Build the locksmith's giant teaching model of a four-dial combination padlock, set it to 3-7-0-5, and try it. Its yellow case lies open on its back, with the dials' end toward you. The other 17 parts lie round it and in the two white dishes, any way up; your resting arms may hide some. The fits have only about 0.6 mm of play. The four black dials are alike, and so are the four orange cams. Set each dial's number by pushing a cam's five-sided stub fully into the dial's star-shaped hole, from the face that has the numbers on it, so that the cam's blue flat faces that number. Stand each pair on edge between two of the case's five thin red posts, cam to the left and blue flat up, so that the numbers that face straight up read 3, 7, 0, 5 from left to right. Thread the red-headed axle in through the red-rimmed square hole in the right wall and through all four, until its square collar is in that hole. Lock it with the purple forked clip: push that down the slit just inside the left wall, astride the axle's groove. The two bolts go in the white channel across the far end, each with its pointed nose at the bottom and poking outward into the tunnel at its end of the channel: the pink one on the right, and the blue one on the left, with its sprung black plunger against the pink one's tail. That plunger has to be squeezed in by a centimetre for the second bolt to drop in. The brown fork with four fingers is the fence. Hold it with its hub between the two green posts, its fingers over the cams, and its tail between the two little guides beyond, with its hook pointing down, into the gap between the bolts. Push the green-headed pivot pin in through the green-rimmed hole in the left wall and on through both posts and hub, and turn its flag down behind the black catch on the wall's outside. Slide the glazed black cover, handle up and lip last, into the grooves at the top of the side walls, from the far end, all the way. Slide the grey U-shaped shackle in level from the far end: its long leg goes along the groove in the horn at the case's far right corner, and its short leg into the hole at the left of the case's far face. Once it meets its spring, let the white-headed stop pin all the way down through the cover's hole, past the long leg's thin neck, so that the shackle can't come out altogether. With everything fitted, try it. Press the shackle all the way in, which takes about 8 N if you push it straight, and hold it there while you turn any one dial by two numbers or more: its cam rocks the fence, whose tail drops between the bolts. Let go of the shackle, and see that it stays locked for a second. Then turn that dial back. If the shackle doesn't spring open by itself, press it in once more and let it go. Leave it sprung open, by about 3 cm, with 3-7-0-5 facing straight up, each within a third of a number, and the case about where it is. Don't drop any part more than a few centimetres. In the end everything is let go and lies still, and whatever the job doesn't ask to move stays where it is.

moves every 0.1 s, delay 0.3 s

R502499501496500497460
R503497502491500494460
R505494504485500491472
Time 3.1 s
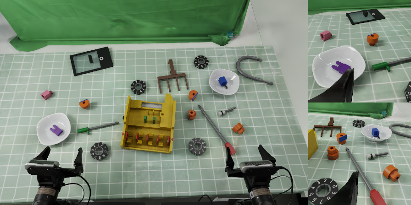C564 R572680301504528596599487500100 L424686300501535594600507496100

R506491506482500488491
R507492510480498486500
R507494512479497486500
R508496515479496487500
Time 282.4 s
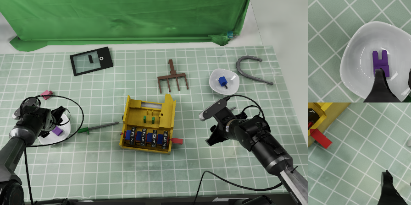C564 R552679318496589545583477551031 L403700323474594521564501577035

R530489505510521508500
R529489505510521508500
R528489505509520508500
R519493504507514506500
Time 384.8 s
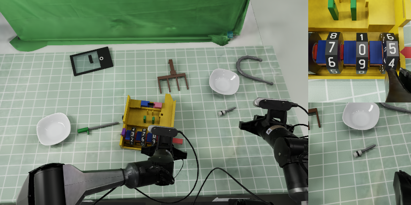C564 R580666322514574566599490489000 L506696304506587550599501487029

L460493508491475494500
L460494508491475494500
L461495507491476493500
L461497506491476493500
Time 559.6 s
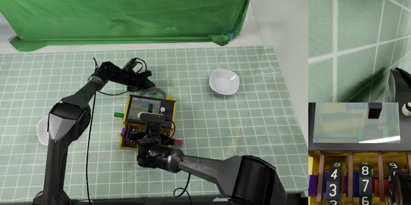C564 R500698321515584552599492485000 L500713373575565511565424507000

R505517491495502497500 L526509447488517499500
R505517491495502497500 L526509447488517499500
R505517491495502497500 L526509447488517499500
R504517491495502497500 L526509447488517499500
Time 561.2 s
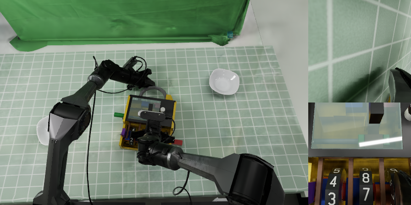C564 R500698322515584552599492485000 L500712374575565510565424506000

R505517491495502497500 L498500513
R505517491495502497500 L498500511
R504517491495502498500 L498500511
R504517491495501498500 L498500511
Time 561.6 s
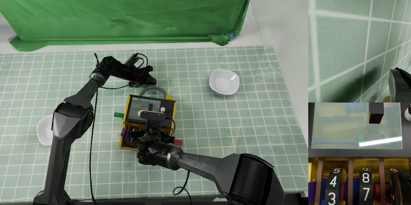C564 R500698322515584552599492485000 L502712378576564509564423506000

R504517491495501498500 L498500511
R505517491495502497500 L497500508
R506517491495502497500 L496501505
R506517491495502497500 L496501503
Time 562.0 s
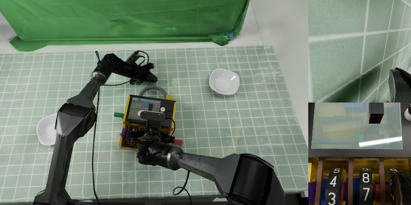C564 R500698322515584552599492485000 L503712381576564509564423506000

R505517491495502497500 L496500503
R505517491495502497500 L495500503
R505517491495502497500 L496500503
R504517491495502498500 L496500503
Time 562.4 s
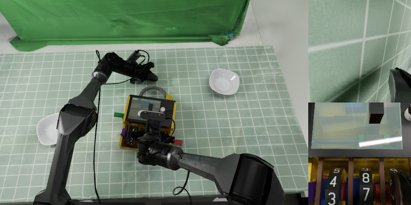C564 R500698322515584552599492485000 L503712381576565509564424506000

R504517491495502498500 L497500502
R504517491495502498500 L498500501
R505517491495502497500
R505517491495502497500
R505517491495502497500
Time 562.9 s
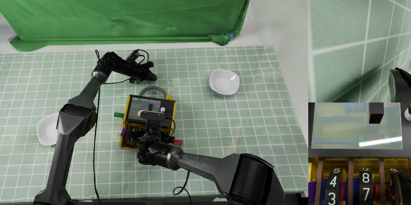C564 R500698322515584552599492485000 L502712382575565509565424507000

R504517491495502498500
R504517491495502498500
R504517491495502498500
R505517491495502497500
R505517491495502497500
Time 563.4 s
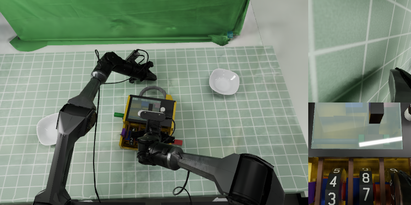C564 R500698322515584552599492485000 L502712382575565509565424507000

R505517491495502497500
R505517491495502498500
R504517491495501498500
R504515488495502497500
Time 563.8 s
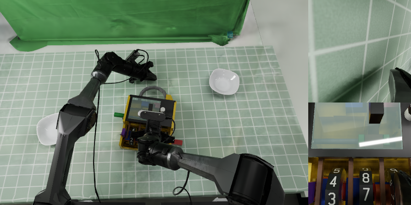C564 R500698322515584552599492485000 L502712382575565509565424507000

R505514486496502497500
R506512482496502497500
R506511479497502497500
R505511479497502497500
R506512478497503497500
R506513477497503497500
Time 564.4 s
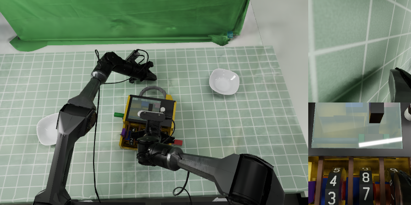C564 R500698321515583553599491485000 L502712382575565509565424507000

R506514477497503498500
R506515477496503498500
R505516478496503498500
R506517482495503498500
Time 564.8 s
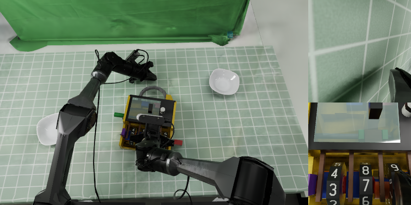C564 R500697319516582555598491485000 L502712382575565509565424507000

R507517486495503498500
R508516489495503498500
R508515492496503498500
R509514493496503498500
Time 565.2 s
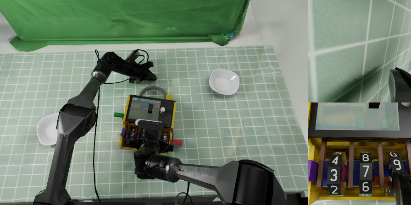C564 R499697315516582556598491485000 L502712382575565509565424507000

R509513496497503498500
R509513496497503498500
R509513496497503498500
R509513496497503498500
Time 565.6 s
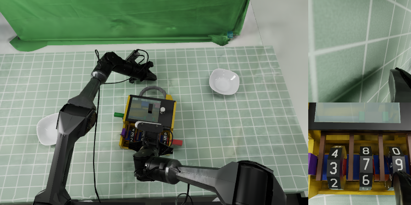C564 R499698313516582554598491485000 L502712382575565509565424507000

R509513496497503498500
R508509495497503499500
R506505494497503499500
R504499493498502500500
R500493493498501502500
R501487500499502502500
R501482508500502503500
R502484515
R503488521500502503500
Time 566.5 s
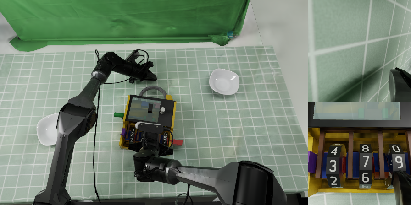C564 R499698312515583553598491485000 L502712382575565509565424507000

R503495517
R501500511499502502500
R499504504498502501500
R500506501498502500500
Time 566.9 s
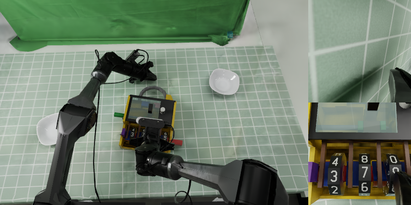C564 R500696316515583554598491485000 L502712382575565509565424507000

R501507499497502500500
R501508498497502500500
R502510497497502500500
R503513496496502499500
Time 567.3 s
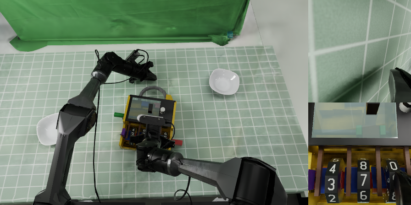C564 R500697318516583553598491485000 L502712382575565509565424507000

R504514495496502499500
R505516495496503498500
R505516495496503498500
R505515495496503498500
R505515495496503498500
R505515495496503498500
R505515492497503498500
R505515488497503498500
R504516484498503498500
R503516480498502498500
R501517478498502499500
R501517479497502499500
R502517484496502500500
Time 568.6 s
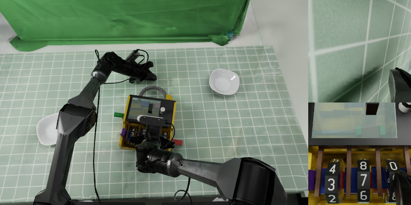C564 R500697317516582554598491484000 L502712382575565509565424507000

R503515490496502500500
R504509494497502500500
R504507494497502500500
R503503493497502500500
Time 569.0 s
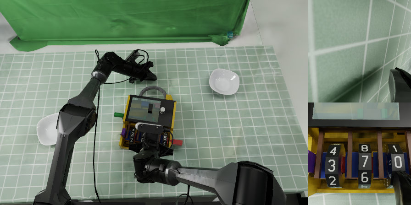C564 R499698312516582554598491485000 L502712382575565509565424507000

R502499492498502501500
R500496491
R499491493499502502500
R499489494
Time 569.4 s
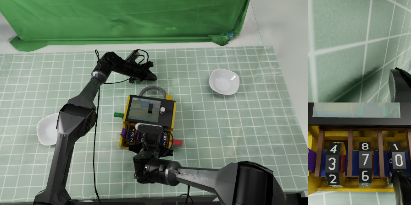C564 R499699311516583554598491485000 L502712382575565509565424507000

R499487496500502503500
R499488497500502503500
R499490498500502503500
R499492499
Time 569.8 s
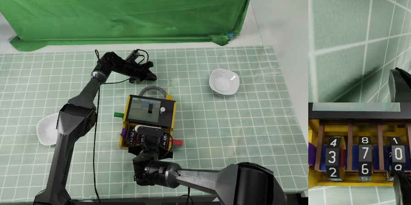C564 R499698310516583553598491485000 L502712382575565509565424507000

R500492499
R500493499
R500493499
R499494499
R499496500
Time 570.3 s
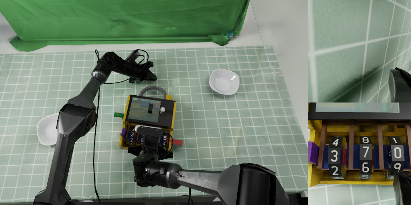C564 R498697309515583553599492485000 L502712382575565509565424507000

R500498500
hold
hold
hold
